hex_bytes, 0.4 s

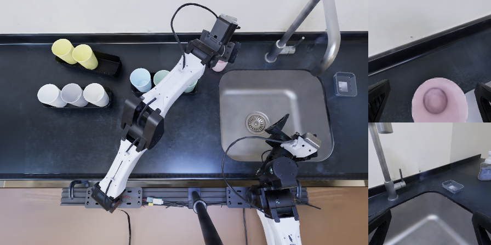R 342 582 127, 62 9 78, 78 6 -62, 94. L 134 638 452, 32 69 65, 91 -2 -42, 93. Camera 763, -1 97 24, 100 1 0

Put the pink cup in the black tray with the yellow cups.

80080080080080080000080A8037FB8097F480B00E
